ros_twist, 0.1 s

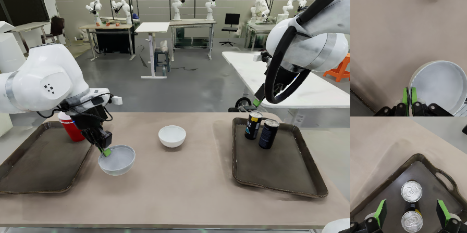R 563 -391 187, 28 20 -94, 57 -82 0, 84. L 365 175 106, -3 -23 -97, -50 -84 22, 4. Camera -107 -62 551, 84 1 -54, 1 -100 0

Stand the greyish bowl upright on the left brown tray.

right_twist: {linear: {x: 0.000, y: 0.000, z: 0.000}, angular: {x: 0.00, y: 0.00, z: 0.00}}
right_gripper: {position: 0.085}
left_twist: {linear: {x: 0.039, y: 0.139, z: 0.006}, angular: {x: 0.00, y: 0.00, z: 0.00}}
left_gripper: {position: 0.000}
